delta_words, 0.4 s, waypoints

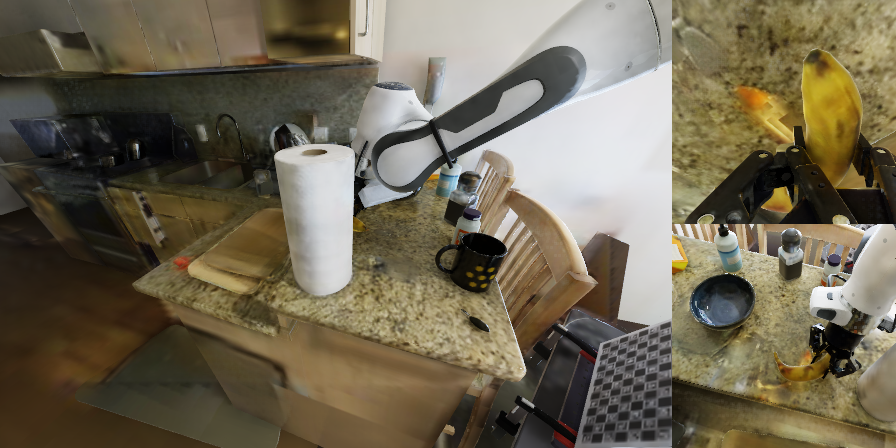R 20 327 553, -24 94 24, -84 -8 -53, 39. Camera 378, -1 53 85, 100 2 0

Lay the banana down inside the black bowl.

R right 1 up 5 tipaway 0 close 1
